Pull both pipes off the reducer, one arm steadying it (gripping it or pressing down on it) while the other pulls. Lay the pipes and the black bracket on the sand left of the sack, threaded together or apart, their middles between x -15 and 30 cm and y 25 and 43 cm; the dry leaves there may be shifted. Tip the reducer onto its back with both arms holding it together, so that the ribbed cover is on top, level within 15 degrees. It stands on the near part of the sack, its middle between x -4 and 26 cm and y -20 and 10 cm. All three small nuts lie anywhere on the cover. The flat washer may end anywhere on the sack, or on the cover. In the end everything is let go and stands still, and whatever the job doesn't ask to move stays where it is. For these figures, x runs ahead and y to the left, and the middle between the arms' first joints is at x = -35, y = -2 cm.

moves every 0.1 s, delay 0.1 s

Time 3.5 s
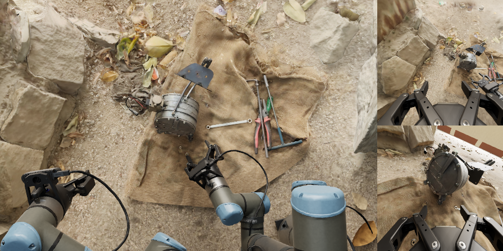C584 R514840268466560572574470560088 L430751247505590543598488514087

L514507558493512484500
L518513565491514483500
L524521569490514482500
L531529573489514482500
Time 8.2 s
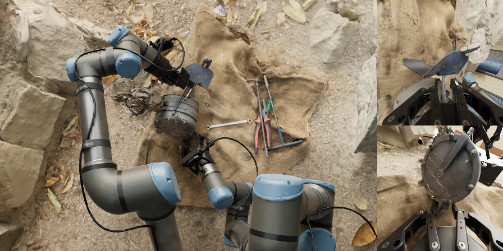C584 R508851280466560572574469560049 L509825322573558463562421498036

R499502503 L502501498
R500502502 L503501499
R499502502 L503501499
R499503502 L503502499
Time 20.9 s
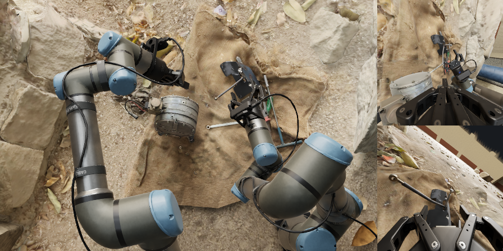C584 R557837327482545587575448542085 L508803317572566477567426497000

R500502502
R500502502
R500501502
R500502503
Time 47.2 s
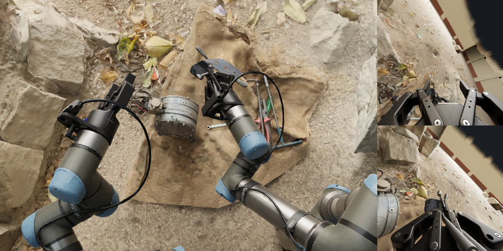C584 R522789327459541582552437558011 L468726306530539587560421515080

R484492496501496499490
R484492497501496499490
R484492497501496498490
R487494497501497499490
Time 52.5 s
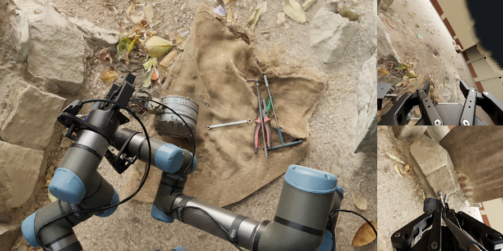C584 R431788280418547531474420553011 L468726306530539587560421515080

hold
hold
hold
R493511497
R474536486
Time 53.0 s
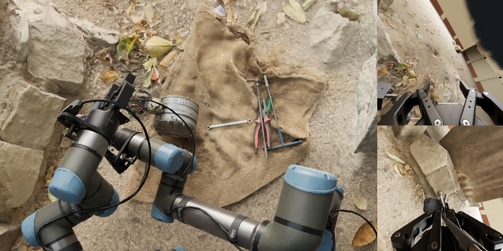C584 R431789280418548531474419553011 L468726306530539587560421515080

R453567472
R444588461
R452589459
R469565469
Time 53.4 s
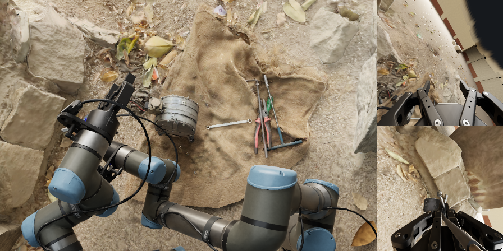C584 R416813269418548531473420553011 L468726306530539587560421515080

R486531485
R496506497
hold
hold
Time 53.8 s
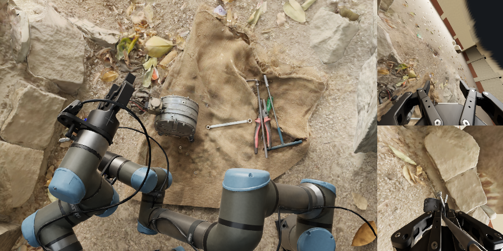C584 R410825264418548531473420553011 L468726306530539587560421515080

hold
R501503500
R502506500
R503510501
R503511501
R503512502
R503511502
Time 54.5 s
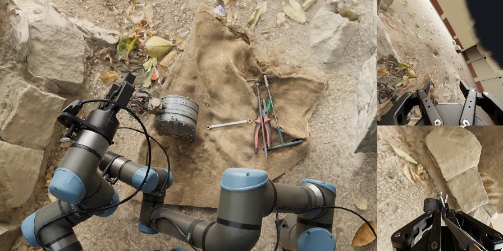C584 R411828264418547531474419553011 L468726306530539587560421515080

R503511504
R503510504
R503510506
R503510506
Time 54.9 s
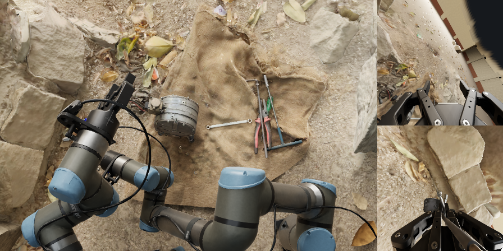C584 R412831265418547531474419553011 L468726306530539587560421515080

R503510507
R502509507
R502509507
R502509507
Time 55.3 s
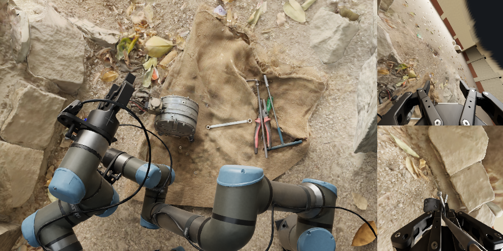C584 R412834267418548531474420553011 L468726306530539587560421515080

R502509506
R502508507
R502508507
R502509507
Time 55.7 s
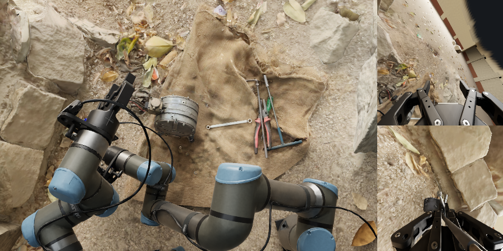C584 R413837269418548531474419553011 L468726306530539587560421515080

R502509506
R502509506
R502506504
R502505504
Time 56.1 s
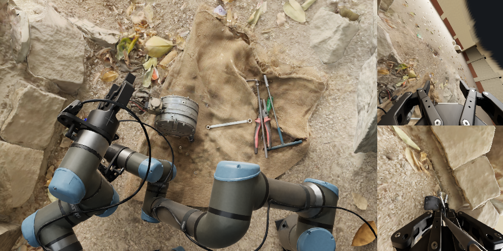C584 R414840271418548531474419553011 L468726306530539587560421515080

R502506504
R502507505
R502507505
R502506504
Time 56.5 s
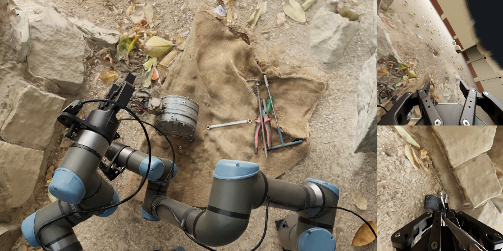C584 R414841273418547531474419553011 L468726306530539587560421515080

R502506504
R501506504
R501506503
R501505503
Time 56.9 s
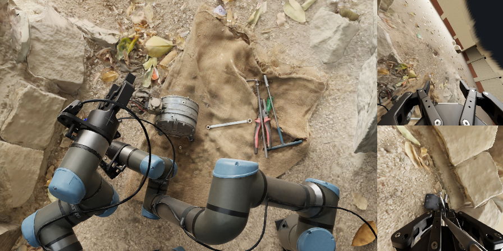C584 R414843274418547531474419553011 L468726306530539587560421515080

R502505502
R502505503
R502505503
R501505503
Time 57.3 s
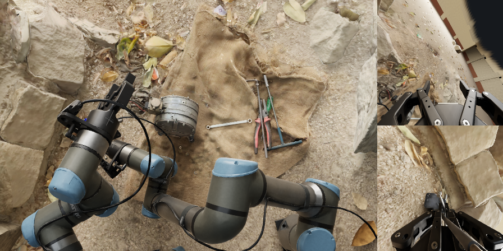C584 R415843275418547531474419553011 L468726306530539587560421515080

R501504502
R501504502
R501504502
R502505502
R502505502
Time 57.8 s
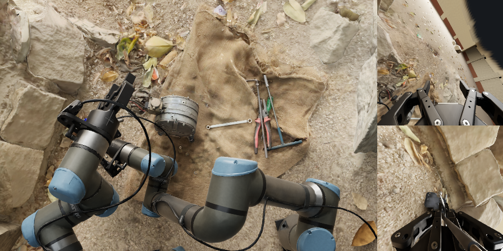C584 R415844275418547531474419553011 L468726306530539587560421515080

R502505502
R502505502
R501505502
R501505502
